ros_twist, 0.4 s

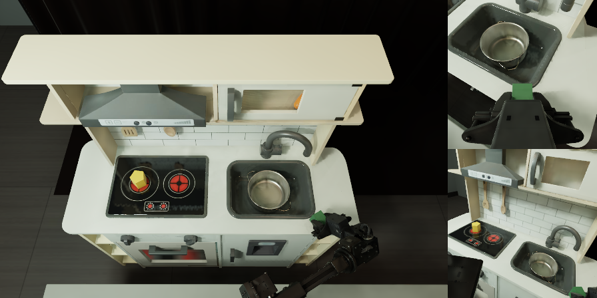R 241 -251 51, 57 31 -76, 46 -89 -2, 26. Camera 0 0 837, 51 -2 -86, -3 -100 0

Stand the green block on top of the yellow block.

twist: {linear: {x: 0.000, y: -0.002, z: 0.000}, angular: {x: 0.00, y: 0.00, z: 0.00}}
gripper: {position: 0.019}
